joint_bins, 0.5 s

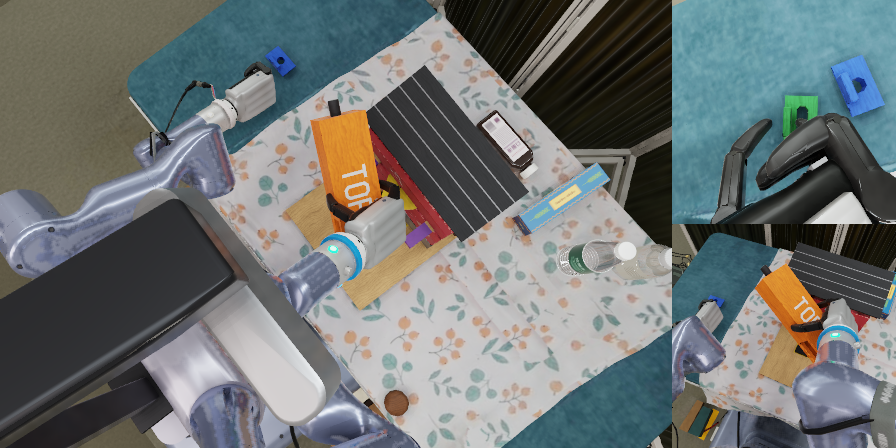R joints 119 -54 26 -113 75 70 -15, 380 40 329, 20 88 -44, 91 -33 -25, 76, tips -36 50 130, -36 141 138, -33 84 80, -50 84 71, -68 90 65. L joints -78 -118 71 -90 166 -91 -151, 397 425 46, 8 43 -90, 94 -33 -8, 23, tips 47 68 128, 50 114 134, 39 83 80, 54 85 69, 70 91 59. Camera 247 -77 1108, 10 12 -99, 78 -62 0

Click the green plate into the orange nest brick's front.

128 128 128 128 128 128 128 77 128 128 128 128 128 128 128 128 128 128 128 128 128 128 128 137 123 128 145 126 135 134 77 128 128 128 128 128 128 128 128 128 128 128 128 128 128 128
